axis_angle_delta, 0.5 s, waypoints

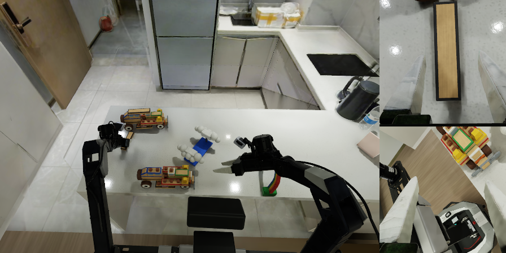R 312 -64 243, 14 85 -50, 70 -45 -56, 70. L 566 435 50, 68 -12 -72, -17 -99 0, 54. Camera -76 50 957, 64 2 -77, 4 -100 1

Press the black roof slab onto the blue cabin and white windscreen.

right rotation: -0.42 0.76 0.49 0.1; gripper: 7.1
left position: 2.6 0.2 -3.4; rotation: 0.32 -0.94 -0.09 0.9; gripper: 5.3
